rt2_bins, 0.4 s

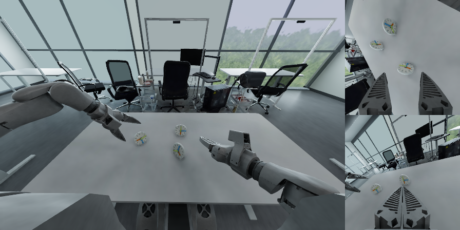R 228 -126 170, 81 40 -42, 24 -89 -38, 0. L 308 272 147, 32 -35 -88, -65 59 -47, 119. Base. Camera -115 25 576, 81 0 -59, 0 -100 0

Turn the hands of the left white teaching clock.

0 128 128 128 128 128 128 255 129 137 122 127 128 123 0 128 128 128
